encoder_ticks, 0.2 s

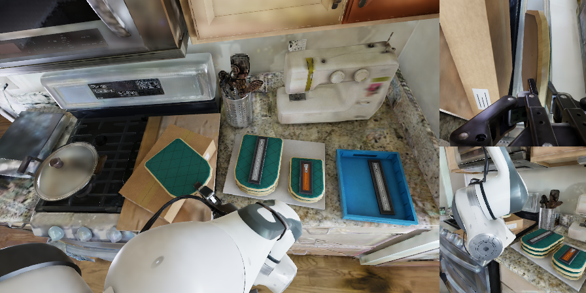R joints -27 2 -14 -161 92 97 -71, 411 -20 191, 69 71 -11, 10 6 99, 15. Camera 142 -205 847, 53 16 -83, 7 -99 -15
1739,2071,1894,212,3093,3150,1236,15

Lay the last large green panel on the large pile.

1737,2011,1893,145,3287,3215,1207,0
